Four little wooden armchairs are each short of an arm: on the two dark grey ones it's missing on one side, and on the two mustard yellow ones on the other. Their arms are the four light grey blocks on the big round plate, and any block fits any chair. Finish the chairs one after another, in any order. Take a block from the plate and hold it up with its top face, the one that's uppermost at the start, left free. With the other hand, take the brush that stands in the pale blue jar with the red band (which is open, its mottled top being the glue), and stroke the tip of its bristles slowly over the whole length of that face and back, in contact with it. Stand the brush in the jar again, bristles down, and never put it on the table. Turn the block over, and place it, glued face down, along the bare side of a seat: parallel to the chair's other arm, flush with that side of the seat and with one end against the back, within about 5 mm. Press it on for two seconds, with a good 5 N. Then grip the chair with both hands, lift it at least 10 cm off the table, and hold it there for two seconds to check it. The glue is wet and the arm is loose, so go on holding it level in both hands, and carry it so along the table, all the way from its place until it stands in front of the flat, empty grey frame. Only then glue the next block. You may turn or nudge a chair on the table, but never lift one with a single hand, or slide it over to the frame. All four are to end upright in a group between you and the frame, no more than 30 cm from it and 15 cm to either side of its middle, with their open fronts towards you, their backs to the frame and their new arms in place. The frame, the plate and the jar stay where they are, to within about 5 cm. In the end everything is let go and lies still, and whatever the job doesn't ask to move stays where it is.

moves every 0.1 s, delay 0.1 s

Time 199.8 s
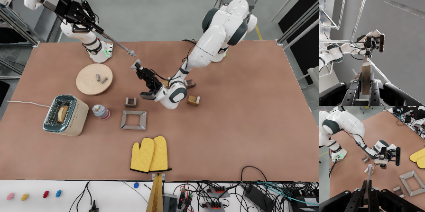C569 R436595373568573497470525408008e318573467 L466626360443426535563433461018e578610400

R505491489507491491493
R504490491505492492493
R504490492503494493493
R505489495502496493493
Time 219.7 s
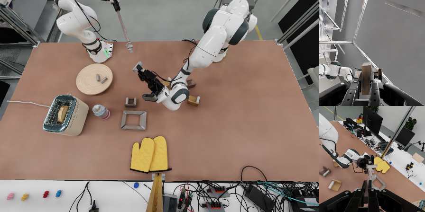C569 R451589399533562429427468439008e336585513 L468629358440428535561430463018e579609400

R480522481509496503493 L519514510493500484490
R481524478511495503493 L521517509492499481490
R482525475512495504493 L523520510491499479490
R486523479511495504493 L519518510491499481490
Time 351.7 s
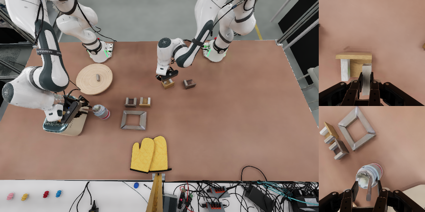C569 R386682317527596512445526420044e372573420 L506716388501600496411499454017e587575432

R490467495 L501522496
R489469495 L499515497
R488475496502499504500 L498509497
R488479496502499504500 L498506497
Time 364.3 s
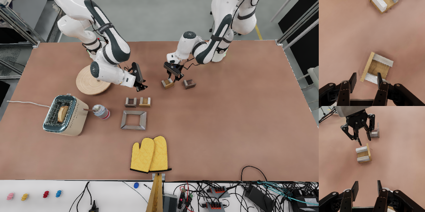C569 R474686364555580524530508405044e384570433 L521709387479596482426496567048e602566440

R546518510497490495500 L513494504497514502500
R539516506497492496500 L512494504498511501500
R539520506497492496500 L513494504498511501500
R540523507498493496500 L513494504497512501500
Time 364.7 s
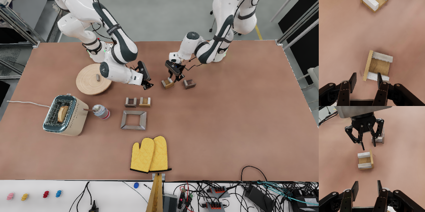C569 R483689369556579527538504408044e388572432 L522710387475595483436497577048e603566440

R544526509498492496500 L513494504497514502500
R537523506498494497500 L513494504497510501500
R535527505498495498500 L513494504498508501500
R532529503499497498500 L512494503498506501500
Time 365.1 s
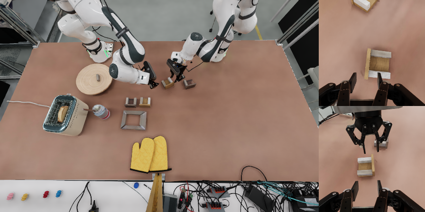C569 R492695373557577529543502410044e394575429 L524710387472595484447498585048e604565441

R531529503499497498500 L510494503498506501500
R529528502499497499500 L510494503498506500500
R525523500 L509494503498504500500
R523520499 L508494502
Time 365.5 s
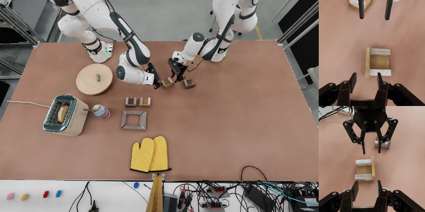C569 R498701376557577529544501410044e398578427 L524710387470594485453499589048e604565441

R520517498 L508494502
R518515498 L508494502
R517514498 L508494503
R517514498 L507494502
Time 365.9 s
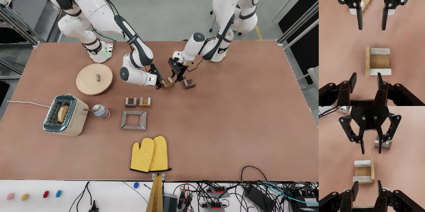C569 R501705377556577529545501411044e401581426 L525709387470594485455499589048e604565442

R517514499 L505495502
R517514499 L503497501
R516513498
R514511497
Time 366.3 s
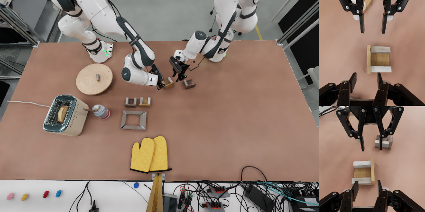C569 R503707378556577529545501411044e402582425 L527708388470594484454500589048e606564444

R512509496 L498502500
R511507496 L498502500
R511506496 L498502500
R509506497 L498502500
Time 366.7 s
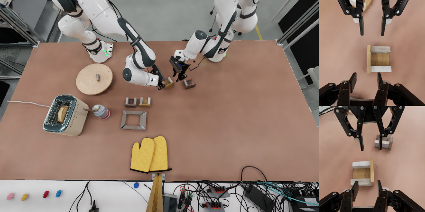C569 R504708378557577529545501411044e403583425 L527708388470594484454500589048e606564445

R506506497 L498502500
R503504498 L498502500
R500501498 L498502500
R499499499 L498502500
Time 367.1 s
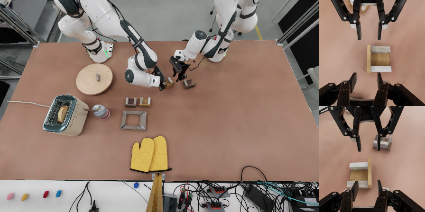C569 R506710377557577530546500411044e405585424 L527708388470594484454500589048e606564445

R498497501 L498502500
R498497502 L498502500
R498497502 L498502500
R498497502 L498502499
R498497502 L498501499
R498497502 L498501499
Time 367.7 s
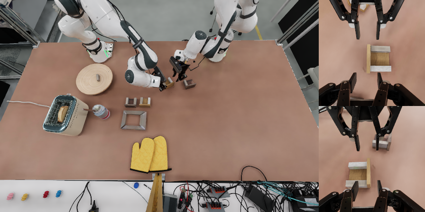C569 R506710377557577529546500411044e406585424 L527708388470594484454500589048e606564444

R498497502
R498497502
R498497502
R498497502
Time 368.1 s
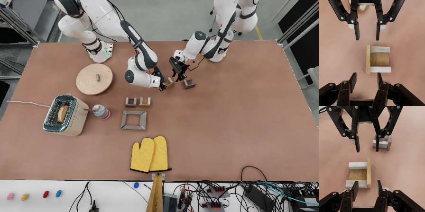C569 R506710377557577529546500411044e405585424 L526708388470594485454500589048e605564444

R498498502
R498499502
R497500502
R497501502
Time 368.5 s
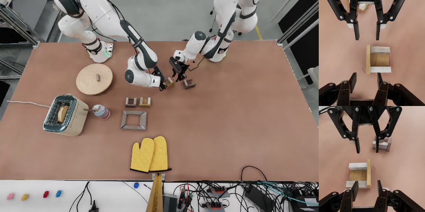C569 R507709377557577530546500411044e405585424 L526708388470594485454500589048e605564444

R497501502
hold
hold
hold
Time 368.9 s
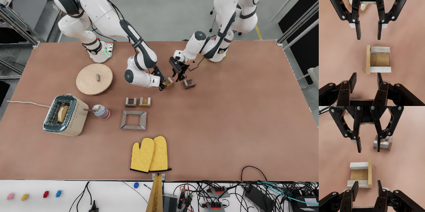C569 R506709377557577530546501411044e405585424 L526708388470594485454500589048e605564444

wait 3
R505506500 L497506499
R509512502 L494513497500499500500
R512516504 L492519497
R514520504500499500500 L488522497
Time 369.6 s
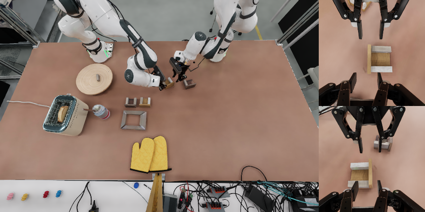C569 R506709378557577530546501411044e405585424 L527709387470594485454500589048e605565443

R513520502 L487520498
R514521499 L487518499500499501494
R515519497 L488515499499499501494
R516518496 L489512499499499501494
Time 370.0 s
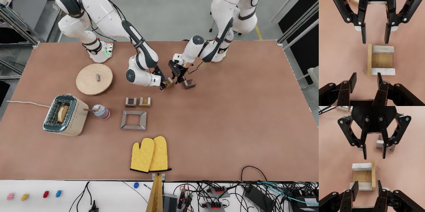C569 R507712381556577531547502412044e406586424 L526714386471595485453500589045e601567438

R517517495498500499494 L490511499
R518517495498500499494 L490511500
R518517495499500499494 L490511500
R517516495 L491510500
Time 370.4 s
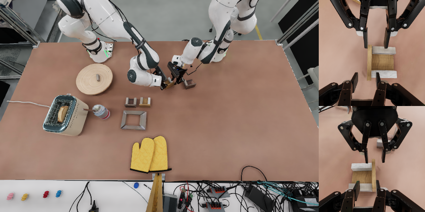C569 R508714381556577531547501412038e408587424 L525717386471595485453500588041e598569436

R516514494 L492507500
R514512493 L493505501
R514511493 L493503501
R513510493 L494502501
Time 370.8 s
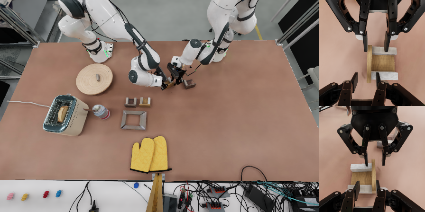C569 R509715382556577531547502412038e409588424 L524719385471595485453500588041e597570434

R513510493 L494501501
R511510494 L495502502
R508508495 L497502502
R504504497 L498502501
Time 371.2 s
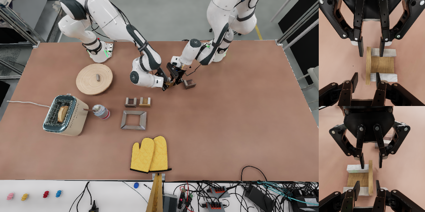C569 R511717381556577530547501412038e410590423 L523719386471594484453500588041e596570434

R501500498
R499497499
R498495500
R498496501
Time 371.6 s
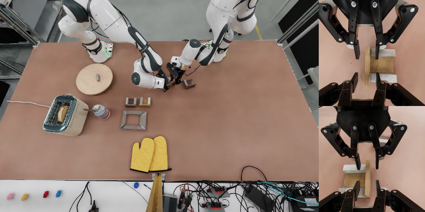C569 R513719380556577530547500412038e411592422 L522719386470594484453500588041e595570434

R497496501
R497497502
R497497502
R497497502
R497497503
R497497503
R497497503
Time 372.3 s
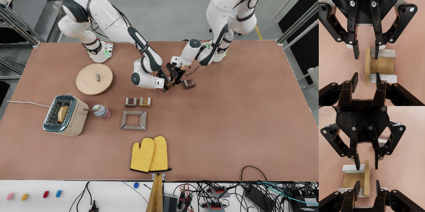C569 R513718379557577530547500412038e411592422 L522719386470594484453500588041e595570433

R497498503
R497499503
R497500502
R498500501
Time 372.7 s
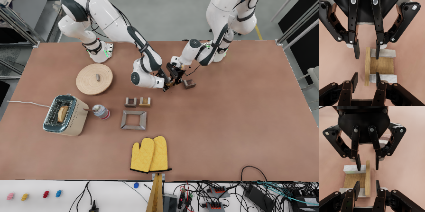C569 R512718380557577530547500412038e411591422 L522719386470594484453500588041e595570433

hold
hold
hold
R500501500500500500462 L501499500500500500460
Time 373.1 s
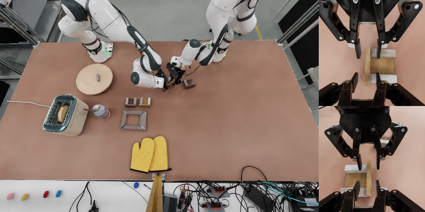C569 R512718380557577530547500412038e410591422 L522719386470594484453500588041e595570434

R500501500500500500462 L501499501500500500460
R500501500500500500463 L501499501500500500460
R500500500500500500480 L501499501500500500474
R500501500500500500491 L501499500500500500489
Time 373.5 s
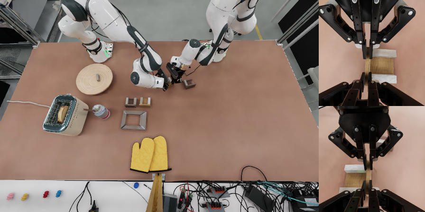C569 R512718380557577530547500412010e410591422 L522719386470594484453500588010e595570434

R500501500500500500491 L501499500500500500490
R500501500500500500491 L501499500500500500490
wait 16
R500490500 L501488500
R500479500 L501478500
R500465500 L501464500
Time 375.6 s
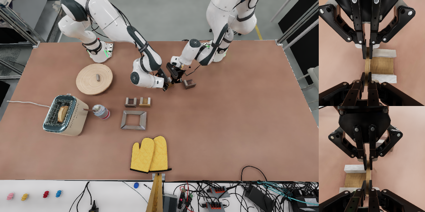C569 R512717380557577530547500412010e410590422 L522719386470594484453500588010e596570434

R499454501 L500453500
R498448502 L498447501
R496445503 L497445502
R495446504500500503491 L496445503
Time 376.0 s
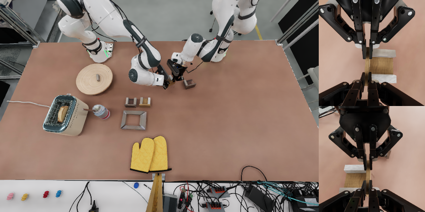C569 R513706379559575530547499411010e407586425 L524708385472595485453500588010e604565442

R495448505500500504491 L495448504
R494453505500500504491 L495453504
R494457505500499505491 L494457504
R493471505500499505491 L493471504
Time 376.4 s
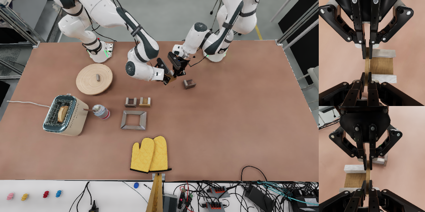C569 R514692379560574530546498411010e402580428 L524693385472594484454502589010e614562452

R493484504500500505491 L493484503
R492494503500500505491 L492495502
R492500503500500505491 L492500502
R492501502500500505491 L492502501
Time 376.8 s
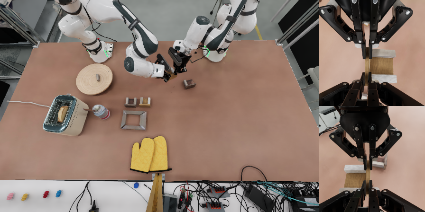C569 R514686380560574530547498412010e400578430 L524687385471594483454502589010e618561457

R492501502500500505491 L492501501
R493501501499500505491 L492501500
R494501500499500504491 L494501499
R495501499 L495501497
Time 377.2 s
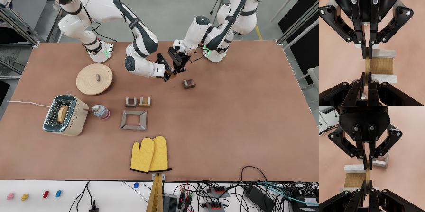C569 R513686380558576531547500412010e400578431 L524687386471594484453501588010e618561457

R496501498 L496502497
R497501499 L497502497
R498501499 L498502498
L499501498
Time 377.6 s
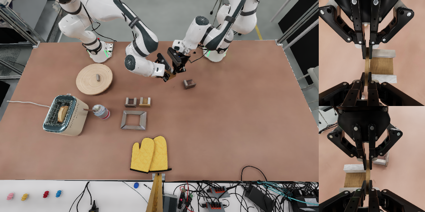C569 R512686380557577530547500412010e400577431 L523687386470594484453500588010e617561457

hold
hold
hold
hold
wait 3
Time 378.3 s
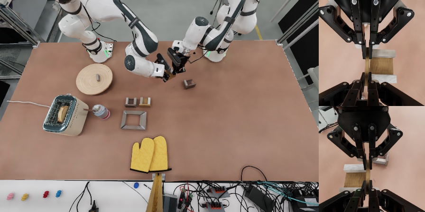C569 R512686380556577530547500412010e400577431 L522687386470594484453500588010e617561456

hold
hold
R501499502
R501499502
R501499502
R501499502
R501499502
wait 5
R489499499500502500491 L489500497500502500490
R476499496500505500491 L477500494500505500490
R462500493500507500491 L463500489500507500490
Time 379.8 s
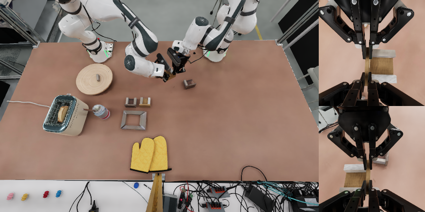C569 R511686380557577530546500411010e399577431 L522687386470594484454500589010e616561455

R450501491500509500491 L452501486500509500490
R454503492501509499491 L456503487501508499490
R452504492501509499491 L454504487501509499490
R452504491501510498491 L453505487501509498490
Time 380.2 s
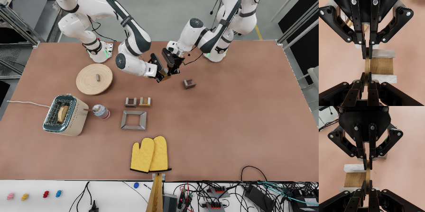C569 R501685378557578526541500409010e393573434 L511686383467593486459500591010e611562450

R460503493500509498491 L462504488501508498490
R458503492500509498491 L459503487500509497490
R455502491500510498491 L457503486500509497490
R462502493500509498491 L463503488500508497490
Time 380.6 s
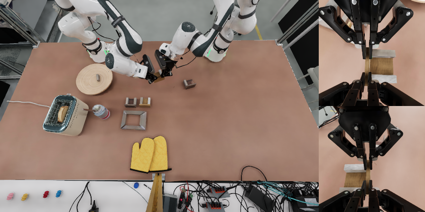C569 R489685375559578522535501406010e387569436 L500687380466593488466499594010e604565444

R458502492500509498491 L459503487500509497490
R455502491500510498491 L456503486500509497490
R462501492500509498491 L463503488500508497490
R458501491499510498491 L459503487500509497490
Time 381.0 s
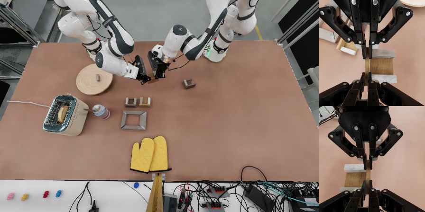C569 R478685373560578518528501404010e381567439 L489686377465593491473499596010e598568438

R455501491499510498491 L457503486500510497490
R462501492499509498491 L463503487500508497490
R458501491499510498491 L459503486500509497490
R455501490499510498491 L457503485500509497490
